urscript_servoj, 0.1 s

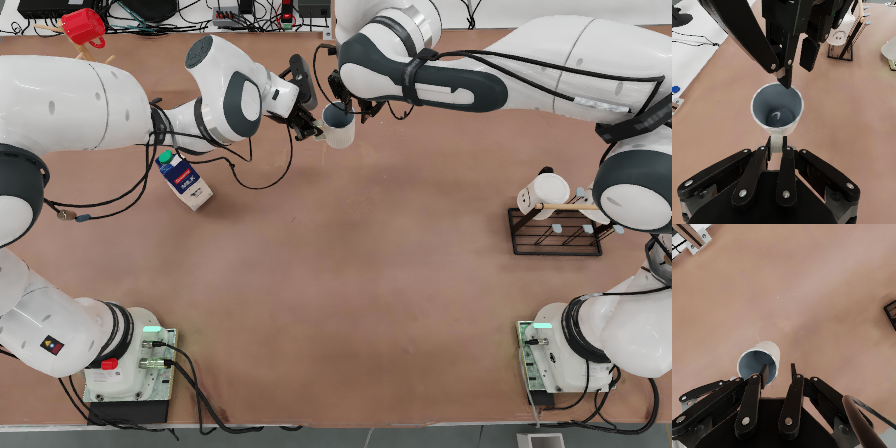R joints 40 24 8 -87 -3 111 84, 462 -29 274, 0 -2 -100, -56 -83 1, 40. L joints -33 12 -11 -125 -46 159 75, 468 67 210, 12 -53 -84, -98 -22 0, 19. Camera -102 18 1036, 36 0 -93, -1 -100 -1
servoj([0.7026, 0.4188, 0.1394, -1.5134, -0.0594, 1.9361, 1.4576]) # right
rq_move(140) # right
servoj([-0.5771, 0.2095, -0.1920, -2.1894, -0.8029, 2.7779, 1.3122]) # left
rq_move(201) # left

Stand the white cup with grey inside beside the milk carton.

servoj([0.6405, 0.2555, 0.1270, -1.6577, -0.0227, 1.9226, 1.3762]) # right
rq_move(141) # right
servoj([-0.4895, 0.2042, -0.1851, -2.1868, -0.8339, 2.6437, 1.5290]) # left
rq_move(255) # left
